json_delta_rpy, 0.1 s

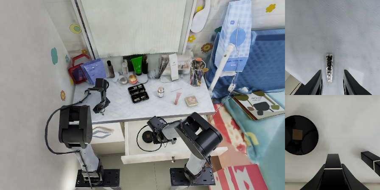R 218 -97 -52, 26 -1 -97, 13 -99 4, 20. L 375 261 52, 25 26 -93, 69 -72 -1, 31. Camera -131 -4 924, 56 1 -83, -1 -100 -2

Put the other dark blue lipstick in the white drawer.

{"right": {"position": {"x": -0.9, "y": 0.4, "z": -7.3}, "rotation": {"roll": 0.4, "pitch": -0.5, "yaw": -0.1}, "grip": 0.09}, "left": {"grip": 0.31}}
